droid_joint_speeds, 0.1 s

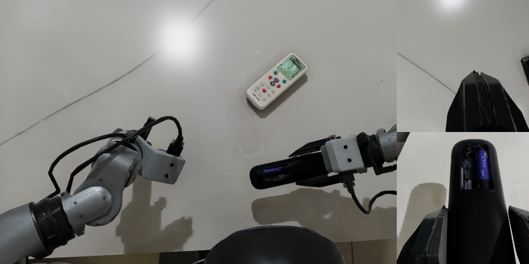R joints -13 -52 -1 -19 22 15 88, 184 -110 85, -13 83 -54, 99 17 2, 42. L joints -65 91 -65 -51 13 41 -59, 256 169 76, 44 -3 -90, -79 47 -40, 0. Camera 107 67 733, 22 -1 -97, -4 -100 0

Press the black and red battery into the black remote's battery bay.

[0.00, 0.00, 0.00, 0.00, 0.00, 0.00, 0.00, 1.00, -0.13, -0.17, -0.01, 0.29, -0.16, 0.15, -0.39, 0.66]
